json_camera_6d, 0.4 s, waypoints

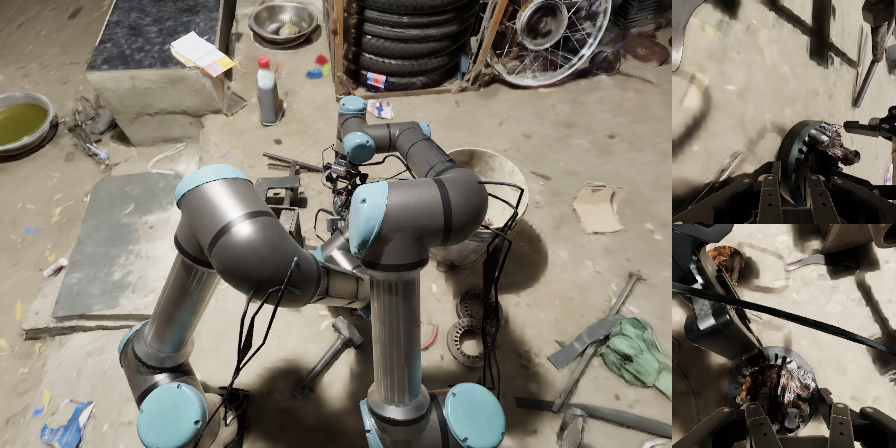R 25 -100 1199, -7 69 72, -93 -31 21, 55. L 50 -27 1184, -7 -13 99, -7 -99 -14, 24. Camera 989, 1 -56 -83
{"right": {"position": [0.025, -0.100, 1.199], "rotation": [-0.364, 0.658, -0.659, -0.929, -0.307, 0.207], "gripper": 0.055}, "left": {"position": [0.050, -0.027, 1.184], "rotation": [-0.995, 0.078, -0.060, -0.069, -0.988, -0.140], "gripper": 0.024}}

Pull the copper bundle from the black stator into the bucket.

{"right": {"position": [0.024, -0.092, 1.207], "rotation": [-0.364, 0.657, -0.660, -0.929, -0.308, 0.206], "gripper": 0.056}, "left": {"position": [0.050, -0.027, 1.184], "rotation": [-0.995, 0.079, -0.060, -0.070, -0.988, -0.140], "gripper": 0.024}}
